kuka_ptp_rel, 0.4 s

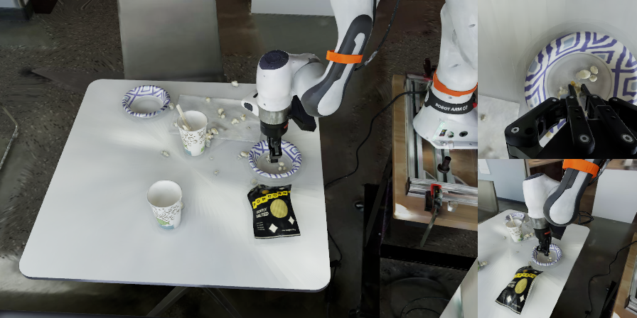R joints 17 24 8 -132 -7 152 13, 461 222 29, -3 -2 -100, -29 96 -1, 13. Camera 351 1224 1105, 14 -66 -73, -98 -20 0

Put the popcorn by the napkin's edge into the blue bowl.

PTP_REL {A1 0.06, A2 -0.03, A3 -0.11, A4 -0.16, A5 0.26, A6 0.24, A7 -0.63}
GRIP(4.2)
